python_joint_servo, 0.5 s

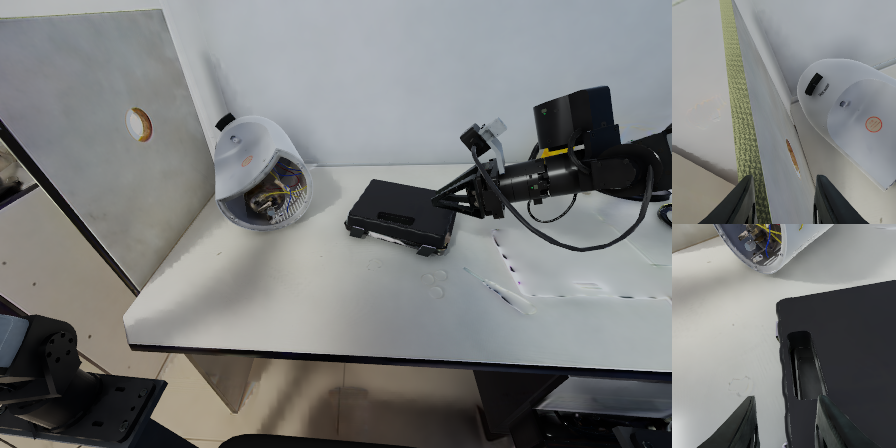R joints 27 90 47 9 -39 -14, 317 -119 140, 28 86 -43, 91 -38 -15, 30. L joints 12 71 113 -73 13 26, 282 423 450, 86 -5 -50, -21 -94 -27, 30. Camera -86 6 413, 76 12 -64, 11 -99 -6
right.servo_j([0.472, 1.578, 0.822, 0.159, -0.688, -0.239])
right.gripper.move(0.030)
left.servo_j([0.216, 1.246, 1.978, -1.277, 0.233, 0.453])
left.gripper.move(0.030)

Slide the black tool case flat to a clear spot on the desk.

right.servo_j([0.539, 1.589, 1.008, -0.154, -0.544, -0.304])
left.servo_j([-0.081, 1.145, 1.735, -1.146, 0.114, 0.513])
